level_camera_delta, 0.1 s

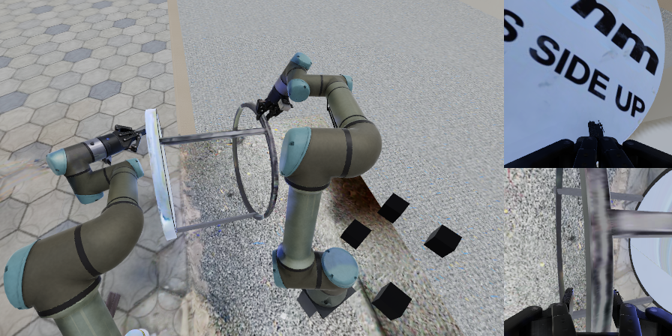R 46 746 903, -46 89 3, -86 -43 -29, 43. L -435 688 747, 55 28 78, -69 -37 62, 1. Camera 1321, 0 77 63, 100 0 0

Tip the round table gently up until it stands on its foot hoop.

R508503503500500500499 L507496501500501502499
